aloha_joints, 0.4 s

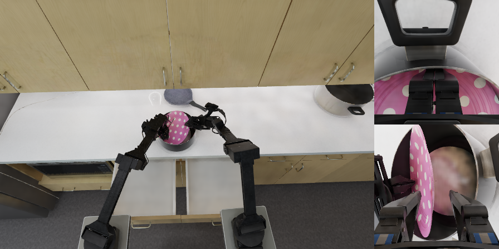R joints 8 42 -5 70 35 -42, 571 -94 143, 44 61 -66, 9 -76 -65, 41. L joints -24 71 -61 13 75 -136, 577 72 60, 14 15 -98, 94 30 18, 0. Camera -86 -48 1179, 54 -3 -84, -7 -100 -1
[-0.424, 1.237, -1.062, 0.226, 1.302, -2.369, 0.00, 0.144, 0.734, -0.094, 1.227, 0.618, -0.735, 0.60]

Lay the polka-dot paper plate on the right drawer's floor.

[-0.424, 1.237, -1.062, 0.226, 1.302, -2.369, 0.00, 0.147, 0.741, -0.100, 1.228, 0.620, -0.730, 0.62]
